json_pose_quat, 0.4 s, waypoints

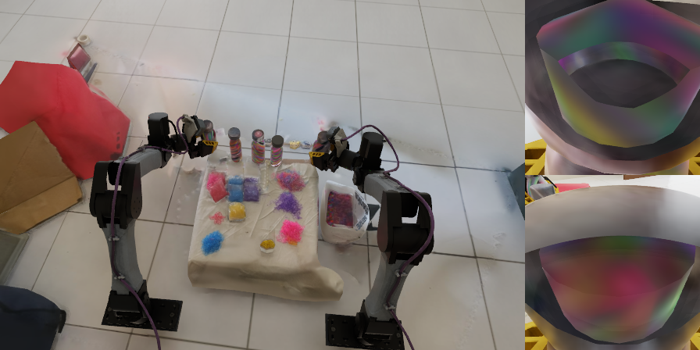R 514 -162 130, 50 82 -26, 85 -52 0, 54. L 546 188 105, 47 -84 -26, -88 -48 -6, 50. Camera -87 -27 971, 50 3 -87, 8 -100 1
{"right": {"position": [0.514, -0.162, 0.130], "rotation": [0.299, -0.692, -0.387, -0.532], "gripper": 0.054}, "left": {"position": [0.546, 0.188, 0.105], "rotation": [0.288, 0.674, -0.423, 0.533], "gripper": 0.050}}

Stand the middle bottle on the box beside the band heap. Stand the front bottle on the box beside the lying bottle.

{"right": {"position": [0.533, -0.134, 0.094], "rotation": [0.319, -0.658, -0.414, -0.542], "gripper": 0.049}, "left": {"position": [0.547, 0.171, 0.092], "rotation": [0.331, 0.646, -0.433, 0.534], "gripper": 0.046}}
